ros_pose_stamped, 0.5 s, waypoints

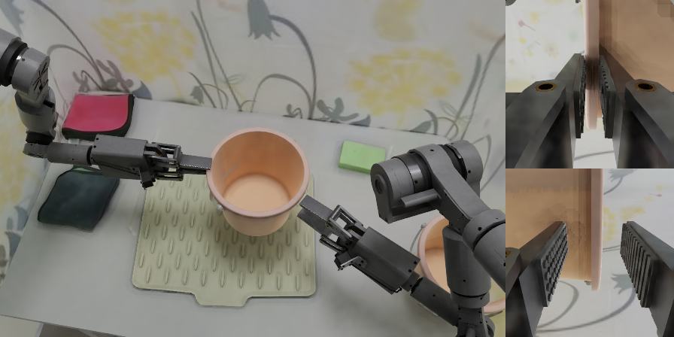R 360 -91 220, 49 87 -1, 1 0 100, 37. L 418 114 223, 6 -100 -1, 0 1 -100, 9. Camera 18 -46 941, 49 8 -87, 16 -99 0
right_pose: {position: {x: 0.3604, y: -0.0906, z: 0.2202}, orientation: {x: 0.184, y: 0.685, z: 0.683, w: 0.177}}
right_gripper: {position: 0.0366}
left_pose: {position: {x: 0.4183, y: 0.1135, z: 0.2231}, orientation: {x: -0.022, y: 0.710, z: -0.704, w: 0.022}}
left_gripper: {position: 0.0087}

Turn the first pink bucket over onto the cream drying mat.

right_pose: {position: {x: 0.3781, y: -0.0736, z: 0.2232}, orientation: {x: 0.188, y: 0.680, z: 0.685, w: 0.180}}
right_gripper: {position: 0.0280}
left_pose: {position: {x: 0.4188, y: 0.1131, z: 0.2233}, orientation: {x: -0.021, y: 0.709, z: -0.704, w: 0.021}}
left_gripper: {position: 0.0000}
